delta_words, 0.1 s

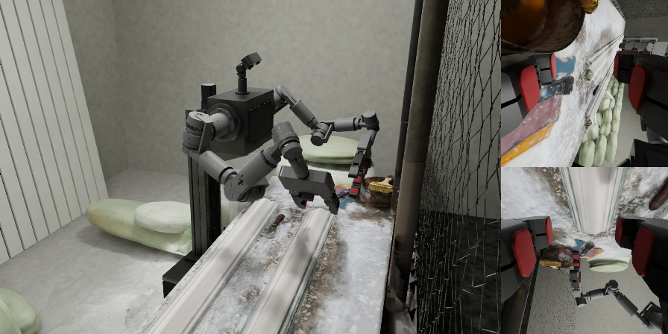R 266 733 1564, 31 71 64, -90 0 43, 106. L 475 779 1882, -39 37 -84, -20 -93 -32, 106. Base. Head 8 52. Camera 853, 0 34 94, 100 0 0

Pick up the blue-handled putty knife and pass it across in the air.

R right 0 L left 2 near 3 tipaway 0 B500500500 E500500
